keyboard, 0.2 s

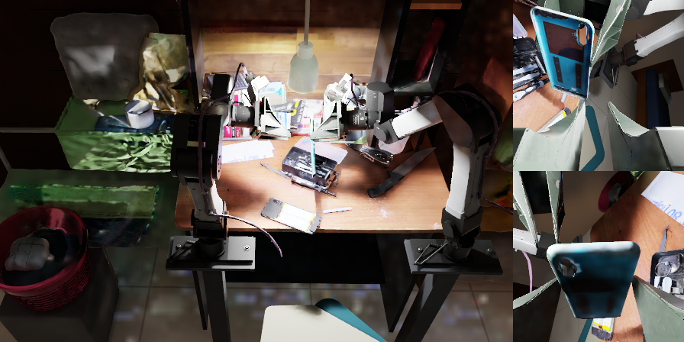R 158 862 971, -99 11 3, 10 74 67, 78. L 73 818 930, 98 19 9, 21 -81 -55, 24. Camera 1033, 0 72 70, 100 0 0

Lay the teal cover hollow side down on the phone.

R> a7 f15 s13 i1 q1 l8 x11 L> a26 r14 w6 i7 q2 j8
